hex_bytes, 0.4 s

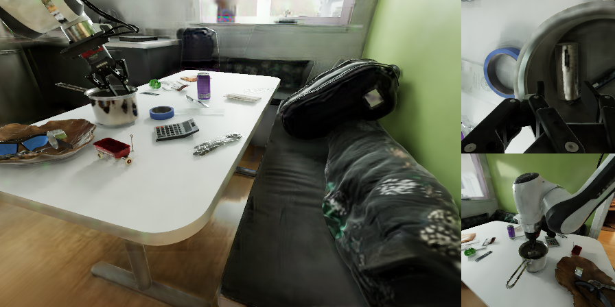R -386 216 800, 38 92 8, -90 39 -20, 44. Camera 324, 1 50 87, 100 -3 0

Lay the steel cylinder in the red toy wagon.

7CB85099E80F74D70E807
